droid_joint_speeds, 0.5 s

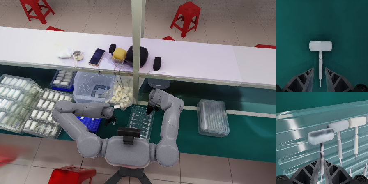R joints 6 -82 -70 -66 -86 -19 -52, 378 -104 32, -36 22 -91, -88 25 41, 5. L joints -3 -36 47 -113 -19 35 -36, 286 220 30, 1 0 -100, -96 27 -1, 15. Camera -106 -47 1334, 48 3 -88, 10 -100 1

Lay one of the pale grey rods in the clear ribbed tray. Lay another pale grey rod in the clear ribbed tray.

[-0.04, -0.01, 0.00, 0.04, 0.00, 0.01, 0.00, 1.00, 0.08, -0.04, -0.01, 0.07, -0.01, -0.02, 0.05, 0.81]
